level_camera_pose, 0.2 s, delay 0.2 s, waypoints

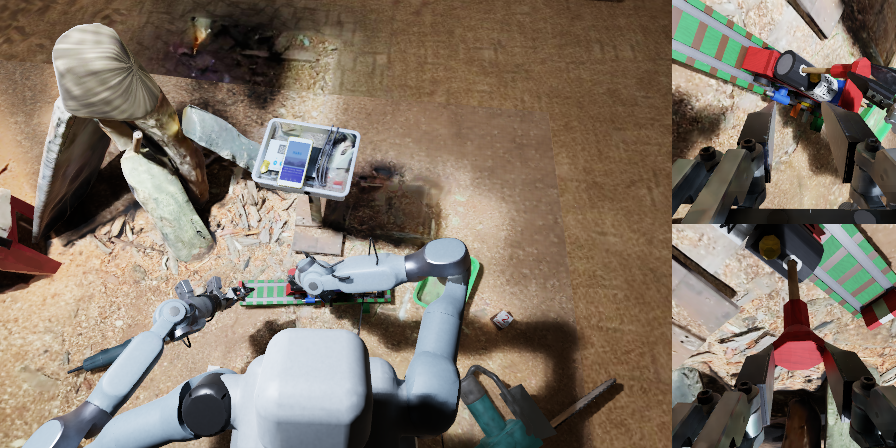R -150 1302 377, -35 89 30, -70 -3 -71, 31. L -284 1249 297, 49 77 41, 68 -63 37, 30. Camera 1568, 0 92 40, 100 0 0
R463826344465589530430497429031 L429812324549577541568437537030

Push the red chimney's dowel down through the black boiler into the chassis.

R462827344465588531430497429000 L429812324549577541568437537031
